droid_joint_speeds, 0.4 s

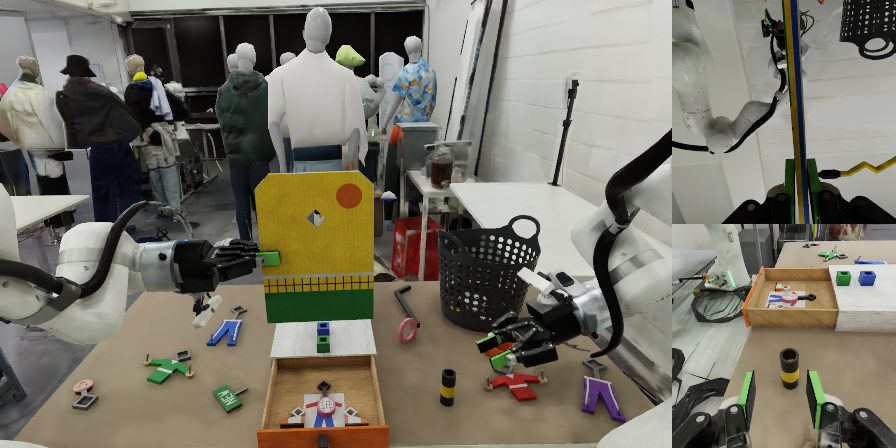R joints -2 -7 -15 -149 55 93 -141, 340 -289 113, -18 92 -36, 98 16 -8, 50. L joints -6 -29 -3 -156 -100 97 -51, 360 112 311, 3 -100 3, 100 3 0, 9. Camera -309 -14 611, 94 1 -34, 1 -100 -2

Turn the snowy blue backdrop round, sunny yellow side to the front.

[-0.03, 0.33, -0.04, 0.03, 0.12, 0.10, -0.44, 0.40, 0.00, 0.00, 0.00, 0.00, 0.01, -0.01, 0.00, 1.00]
